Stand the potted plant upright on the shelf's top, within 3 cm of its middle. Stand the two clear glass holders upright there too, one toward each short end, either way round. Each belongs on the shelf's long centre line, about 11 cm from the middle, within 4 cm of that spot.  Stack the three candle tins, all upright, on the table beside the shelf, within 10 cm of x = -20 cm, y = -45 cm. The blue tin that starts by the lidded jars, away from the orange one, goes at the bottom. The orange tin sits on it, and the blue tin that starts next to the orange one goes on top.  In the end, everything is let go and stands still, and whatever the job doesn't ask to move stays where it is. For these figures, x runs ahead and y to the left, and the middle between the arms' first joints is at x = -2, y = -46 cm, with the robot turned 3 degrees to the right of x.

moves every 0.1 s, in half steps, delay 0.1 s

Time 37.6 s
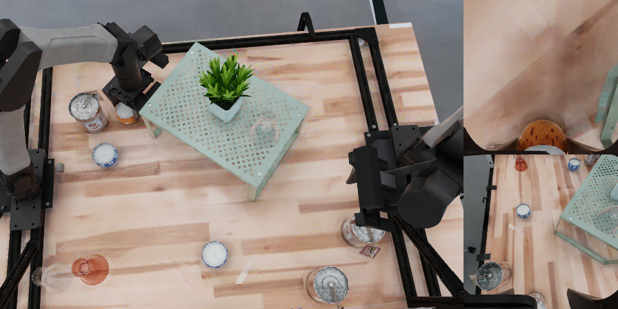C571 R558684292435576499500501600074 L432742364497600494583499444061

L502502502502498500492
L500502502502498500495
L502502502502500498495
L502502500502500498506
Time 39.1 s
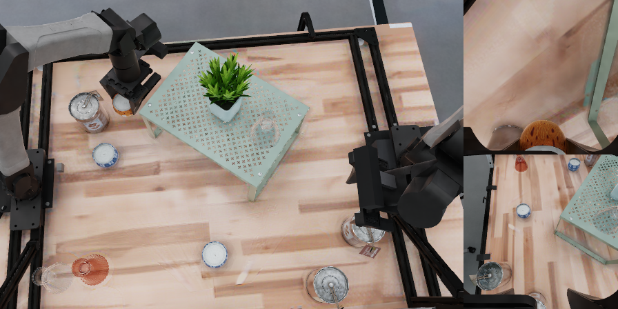C571 R558684292435576499500501600074 L435725366499600496582499443060

L475340415497568505500
L470374392495578507500
L477416380496584509500
L486444382499586506500
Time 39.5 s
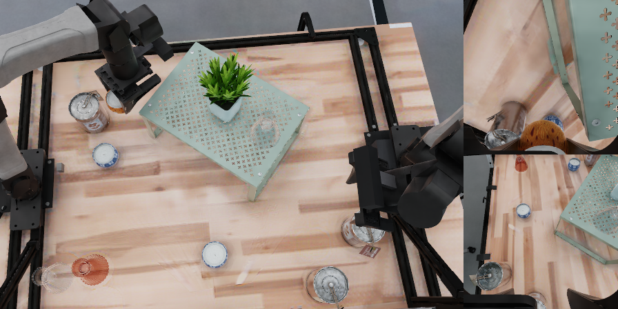C571 R558684292435576499500501600074 L437707352498600496557498418060

L496472392501586506500
L501488402501586506500
L510494416503584503500
L518494426504584499500
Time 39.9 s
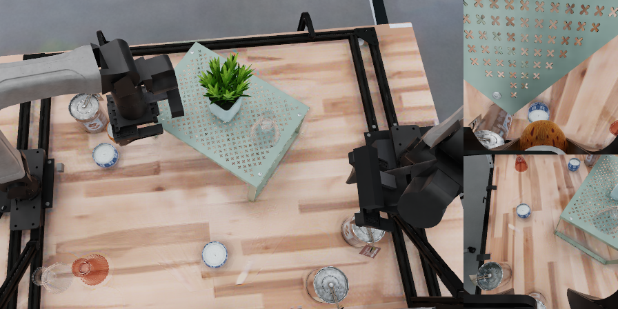C571 R558684292435576499500501600074 L440708333493600496515498401060

L526496433503584497500
L535500437503586495500
L544506441503586495500
L549512444503586497500
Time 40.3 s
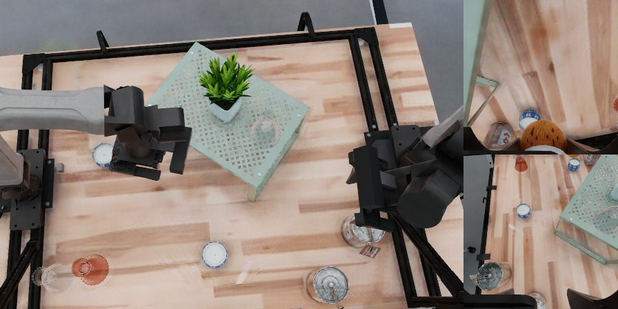C571 R558684292435576499500501600074 L445709320493600499472497404060

L557514444504586499500
L566510446505588495500
L578500444502588491500
L584496444502588489500
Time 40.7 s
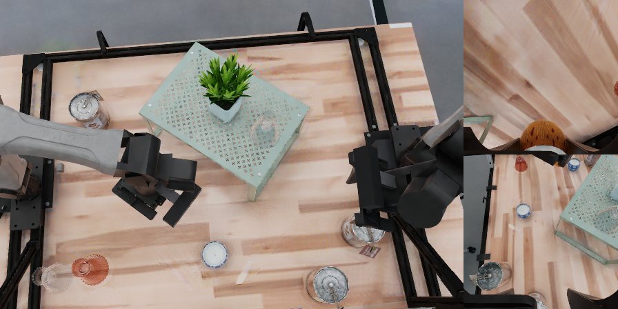C571 R558684292435576499500501600074 L451715308490599503434495425060

L589496441502590489500
L589498441502590489500
L591498439502592491500
L594496436500592492500
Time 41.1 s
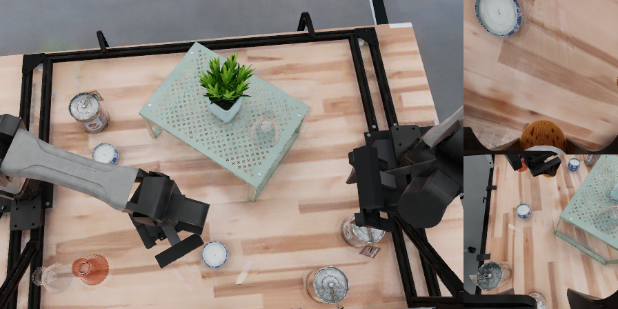C571 R558684292435576499500501600074 L462718297493600505409496460060

L604494432500592492500
L607492427502592491500
L612494424503590493500
L612494422505590495500
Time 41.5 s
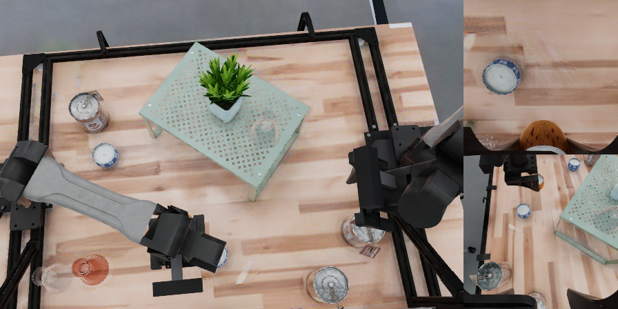C571 R558684292435576499500501600074 L478722284499600505400499502060

L594496436506574499500
L572498455506560501500
L535504482507538505500
L511510502507524505500
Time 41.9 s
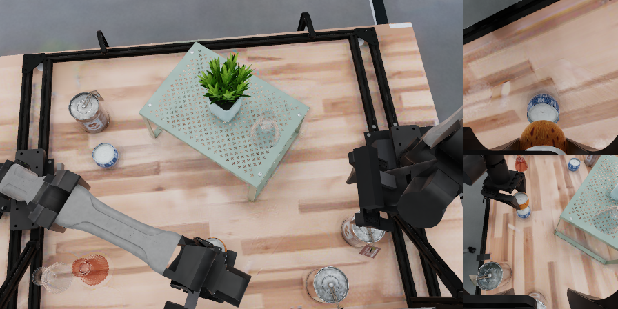C571 R558684292435576499500501600074 L494725272505600503405504532060

L496502509507514505500
L496494511507510503500
L498490509504508501500
L498490509504506501500
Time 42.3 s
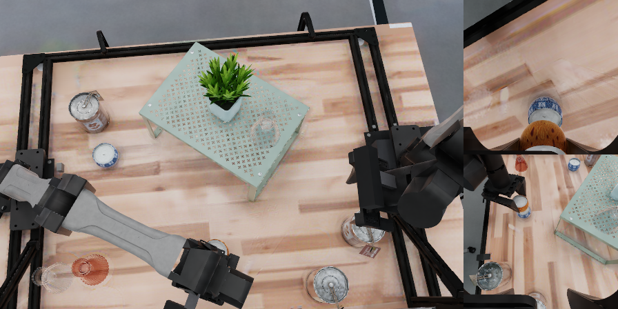C571 R558684292435576499500501600074 L493727273503600504406501535060

L498490509504506501500
L498488509504506501500
L497490507504504501500
L497490507
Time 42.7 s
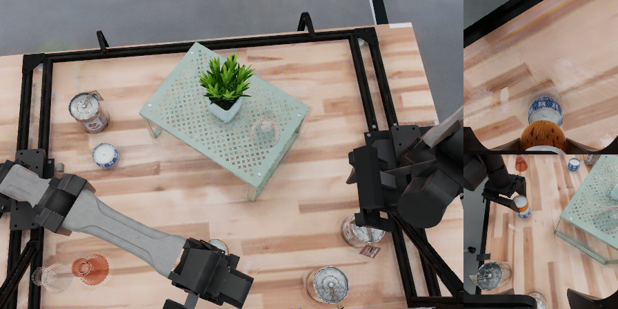C571 R558684292435576499500501600074 L494727273503600505407501537060

L497490505
L498490502
L500492500
L504492499
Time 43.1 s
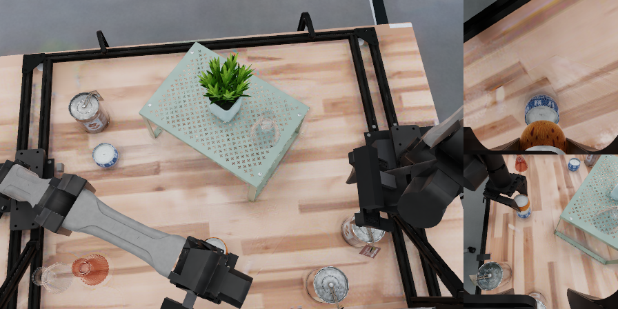C571 R558684292435576499500501600074 L492727274501600507407499538060

L505492497
L505492497
L506494499
hold
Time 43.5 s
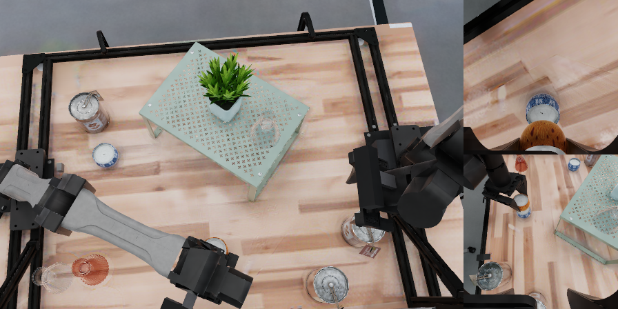C571 R558684292435576499500501600074 L493726273503600506407500538060

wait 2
L500516498
L501528496
L499538496
L499546496
L499546496
